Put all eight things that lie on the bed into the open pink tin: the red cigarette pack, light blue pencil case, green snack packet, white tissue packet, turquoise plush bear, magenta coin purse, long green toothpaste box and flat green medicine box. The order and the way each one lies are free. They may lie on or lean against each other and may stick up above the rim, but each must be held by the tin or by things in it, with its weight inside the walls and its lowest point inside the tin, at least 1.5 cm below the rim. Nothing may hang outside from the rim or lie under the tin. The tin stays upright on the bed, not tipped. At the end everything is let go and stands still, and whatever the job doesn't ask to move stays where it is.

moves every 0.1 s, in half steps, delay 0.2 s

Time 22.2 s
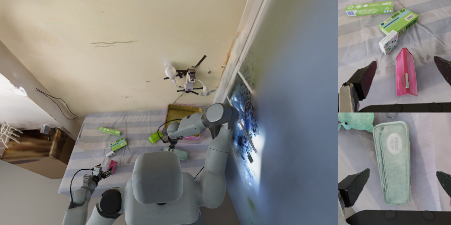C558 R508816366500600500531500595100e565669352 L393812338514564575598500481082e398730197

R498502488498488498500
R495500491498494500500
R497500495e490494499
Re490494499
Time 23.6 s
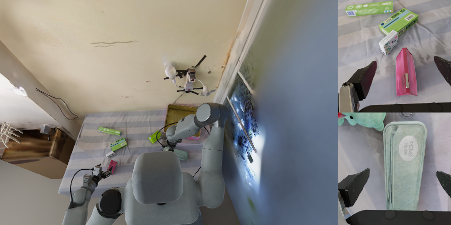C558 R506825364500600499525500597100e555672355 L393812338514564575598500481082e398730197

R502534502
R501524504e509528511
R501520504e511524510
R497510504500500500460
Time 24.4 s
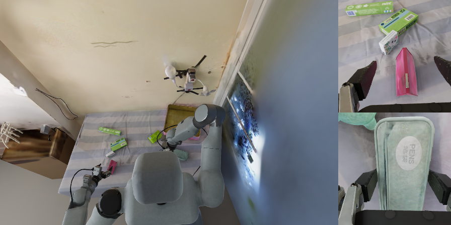C558 R507833365501600500525500597067e555680359 L393812338514564575598500481082e398730197

R498500500500498500460
R498500500500500500460
R498500500500500500460
R498484500
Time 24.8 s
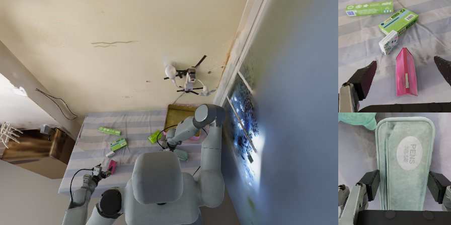C558 R507833365501600500525500597065e555679358 L393812338514564575598500481082e398730197

R498466500
R496438501
R496422501
R495426507
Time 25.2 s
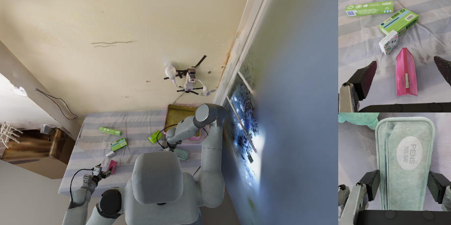C558 R507827364501600499525500597064e556675356 L393812338514564575598500481082e398730197

R499436510
R499464508
R497486506e495484491
Re492492497
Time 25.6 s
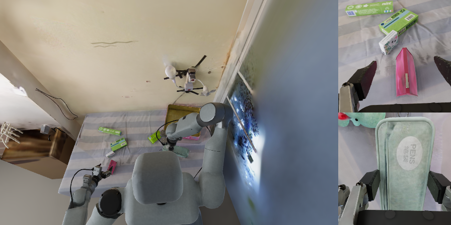C558 R507815366501600500525500597064e559666351 L393812338514564575598500481082e398730197

hold
hold
hold
hold
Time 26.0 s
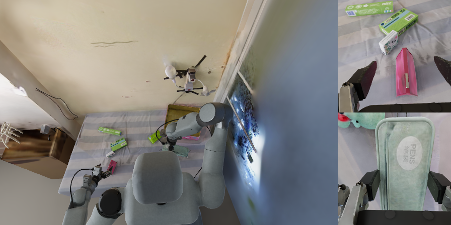C558 R507815366501600500525500597064e559665351 L393812338514564575598500481082e398730197

R506490527502494500490
R510482556504492501490
R512482562506496501490
R512488562506496501490
R515490569506494501490e488492496
R515490583508494501490e488496498
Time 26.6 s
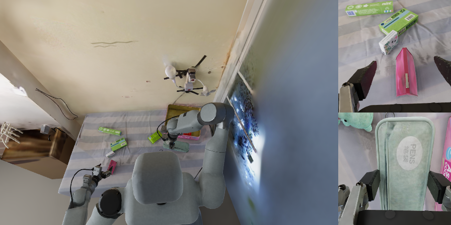C558 R509812374500600502518498598064e559664350 L393812338514564575598500481082e398730197

R512492556506496499490
R511494554506496499490
R512496560504492501490
R515494581506492501490
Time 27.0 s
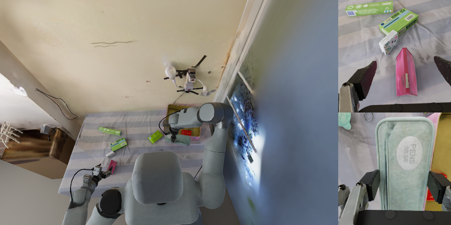C558 R511811386500600505514495599064e558663350 L393812338514564575598500481082e398730197

R511496554506496499490
R511496552506496499490
R512498562504492501490
R515496579506494499490e512526514
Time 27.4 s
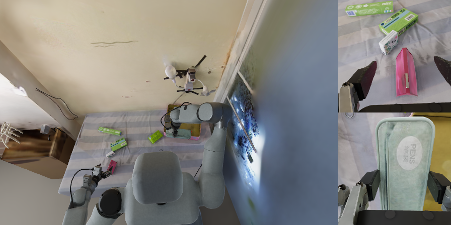C558 R513810397499600508509492599064e557665351 L393812338514564575598500481082e398730197

R515502579508494499490e516534518
R510508576506494501490
R510508562506494501490
R513516564506494499490
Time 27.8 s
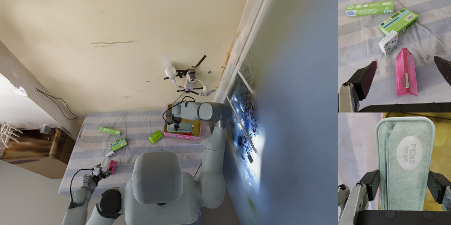C558 R516811413499599512503488599064e558671354 L393812338514564575598500481082e398730197

R515526567504494499490e511550522
R516528571506494499490e517558525
R511526570506496503490
R508526572506494501490
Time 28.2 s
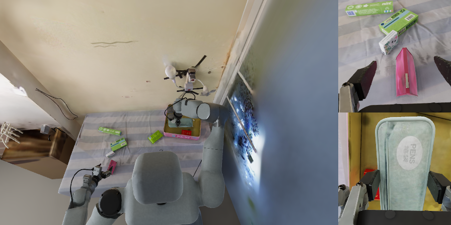C558 R519815423500599515498485599064e557678358 L393812338514564575598500481082e398730197

R512528574506492499490
R512518548504496499490e513548512
R514522548504498499490e516554512
R506528559506496503490
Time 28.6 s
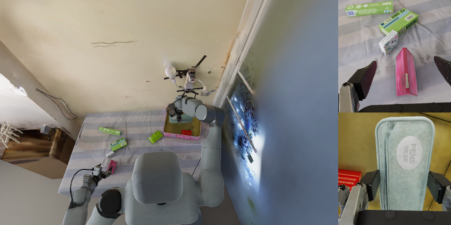C558 R521820435500598518492482598064e557688361 L393812338514564575598500481082e398730197

R505526551506496501490
R508526533
R505534523502498500490e503548506
R506534515e509546505
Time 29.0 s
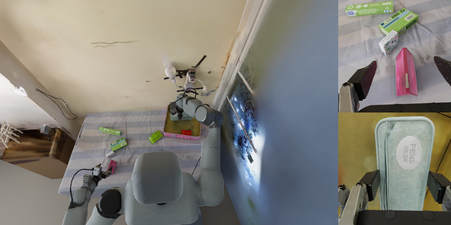C558 R522825444498598520490480597064e557698363 L393812338514564575598500481082e398730197

R499528506
R499510506502502500516
R499502506502500500516
R499498506500500500514
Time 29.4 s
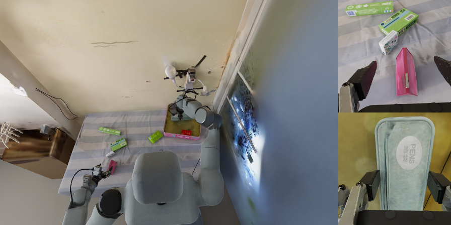C558 R523831445498598521490479597070e557703364 L393812338514564575598500481082e398730197

R497498504500500500505
hold
hold
hold
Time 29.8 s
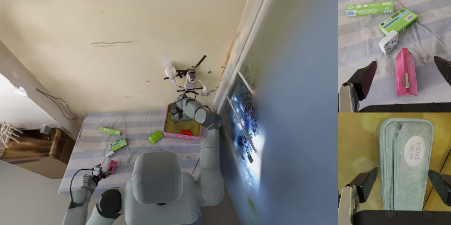C558 R523830445498598520489480597079e557703364 L393812338514564575598500481082e398730197

R498480502
R500460500
R502426502e532460490
R504406503e538452487
R492408499500500502520
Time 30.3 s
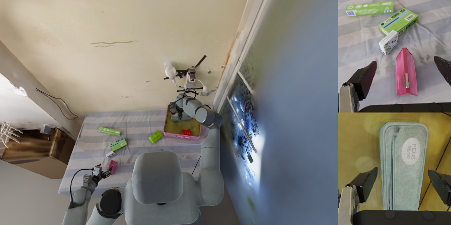C558 R523823445499598520489480597079e559699363 L393812338514564575598500481082e398730197

R488422496500498502520
R495458495500498500515
R500486498
R501502496
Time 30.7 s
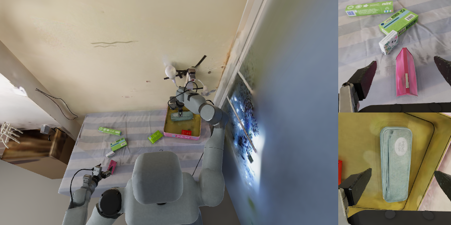C558 R522808445498598521488479597099e563691361 L393812338514564575598500481082e398730197

hold
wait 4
R476508481496492499500e496504501
R411524427486474496500e479516507
R334536360476450495500e456532514
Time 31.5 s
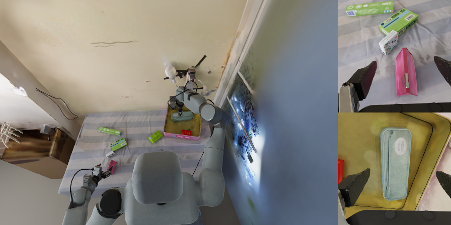C558 R519809442499598519484481597099e560692362 L393812338514564575598500481082e398730197

R286532313473434494500e439542516
R294514308476434495500e438544514
R333498336484444498500e446540509
R394492392490464501500e467526506
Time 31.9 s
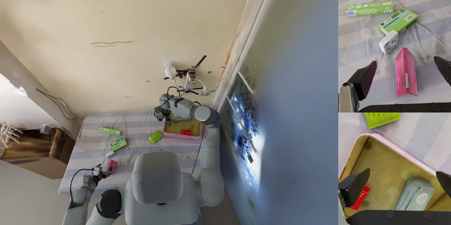C558 R483813409501600504445498583099e553698364 L393812338514564575598500481082e398730197

R456494454496486501500e486512502
R491498491
hold
hold
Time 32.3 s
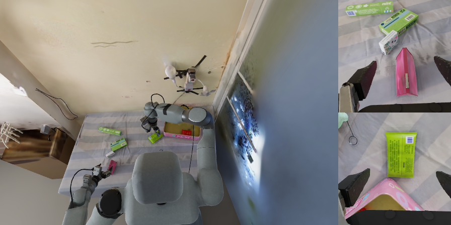C558 R474813400500600501436500577099e548701364 L393812338514564575598500481082e398730197

hold
R500528500
R500558500
R503568496
R503566496
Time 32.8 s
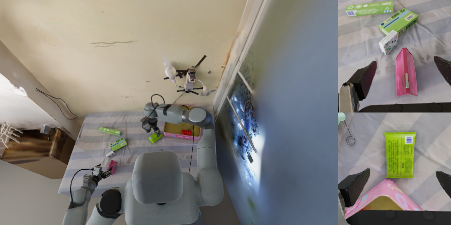C558 R473819400500600501436499577099e547705365 L393812338514564575598500481082e398730197

R502564502498498500500e494560501
R502556500e498558500
R499542496
R498526500
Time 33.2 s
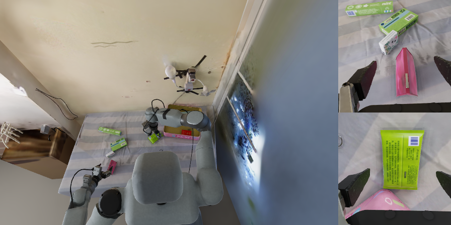C558 R474830400500600500435500576099e546713365 L393812338514564575598500481082e398730197

R498520502
R498512500500500500460
R500506500500500498460e504516499
R502502500500500498460e504512499
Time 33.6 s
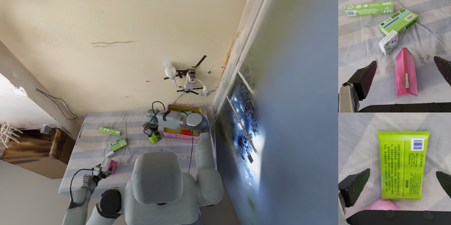C558 R473834400500600500435500576091e546717365 L393812338514564575598500481082e398730197

R498500498500500502460
R500502498500500500460
R500502498500500500460
R500502498500500500460
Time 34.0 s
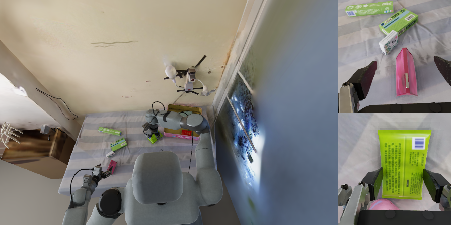C558 R473834400500600501435500576061e546719365 L393812338514564575598500481082e398730197

R500502498498500500460
R500482498
R500464498
R500434502
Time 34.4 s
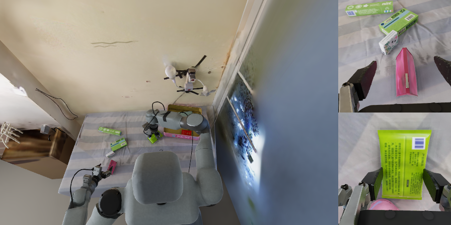C558 R474833400501600500435500576061e547716365 L393812338514564575598500481082e398730197

R500414502
R499414504
R502426502502500500490e522464499
R504460501e516484498
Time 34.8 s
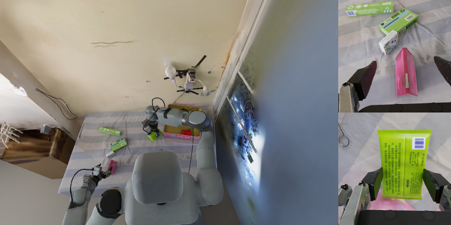C558 R474818400501600500436500576061e550711365 L393812338514564575598500481082e398730197

R500486498
hold
hold
hold
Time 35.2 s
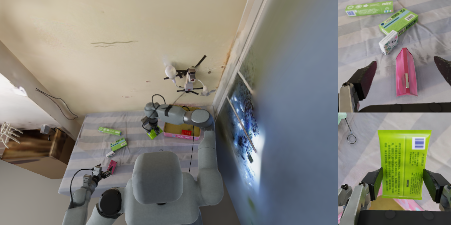C558 R474814400500600501436500576061e552708365 L393812338514564575598500481082e398730197

hold
R527490510502506500490
R554482520504514501490
R544484520504510501490
R542492516504508503490
R552496515506512503490
